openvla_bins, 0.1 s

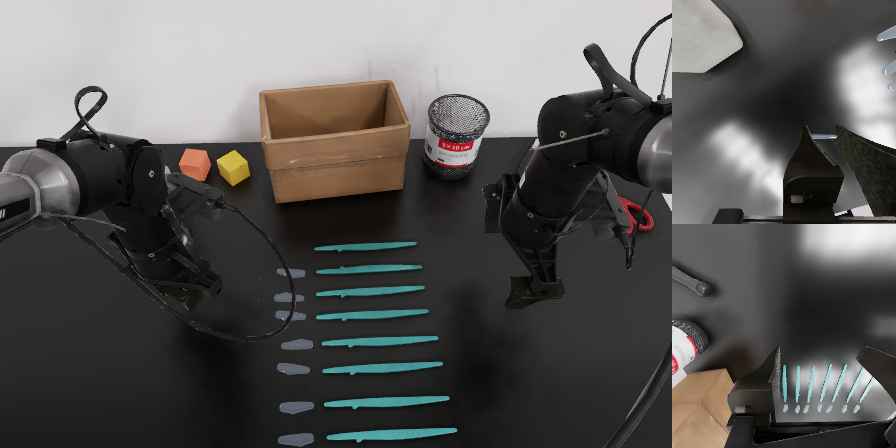R 203 47 609, -5 59 81, 6 81 -58, 99. L -188 82 621, 1 60 80, 88 38 -30, 34. Camera 593, -1 -61 -79

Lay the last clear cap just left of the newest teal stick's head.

128 128 128 128 128 128 255 128 128 128 128 154 163 69
